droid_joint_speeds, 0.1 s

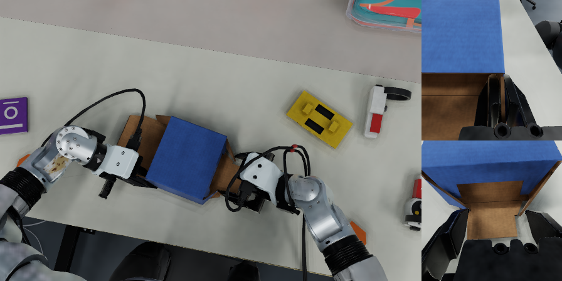R joints -43 -50 51 1 37 14 48, 275 -21 30, 9 80 -60, 99 -13 -3, 68. L joints -25 65 -36 7 -32 -13 -68, 217 117 31, -8 -84 -54, -100 8 2, 3. Camera 115 -26 899, 24 7 -97, 28 -96 0

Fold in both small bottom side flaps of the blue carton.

[-0.15, 0.33, 0.07, 0.06, -0.04, 0.23, -0.13, 0.17, 0.01, -0.01, 0.01, 0.00, 0.00, 0.00, 0.00, 0.99]
